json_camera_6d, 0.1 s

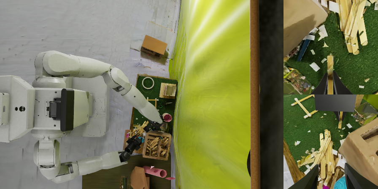R -18 310 1909, 49 -59 65, 77 64 0, 37. L 95 214 1962, -7 20 98, -66 -75 10, 8. Base. Camera 1999, 1 -2 -100
{"right": {"position": [-0.018, 0.310, 1.909], "rotation": [0.410, -0.499, -0.763, 0.772, 0.636, -0.001], "gripper": 0.037}, "left": {"position": [0.095, 0.214, 1.962], "rotation": [-0.750, 0.635, -0.183, -0.657, -0.747, 0.103], "gripper": 0.008}, "base": [0.000, 0.000, 0.000]}

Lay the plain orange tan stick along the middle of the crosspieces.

{"right": {"position": [-0.018, 0.310, 1.909], "rotation": [0.410, -0.499, -0.763, 0.772, 0.636, -0.001], "gripper": 0.039}, "left": {"position": [0.085, 0.193, 1.957], "rotation": [-0.823, 0.539, -0.181, -0.561, -0.822, 0.100], "gripper": 0.005}, "base": [0.000, 0.000, 0.000]}
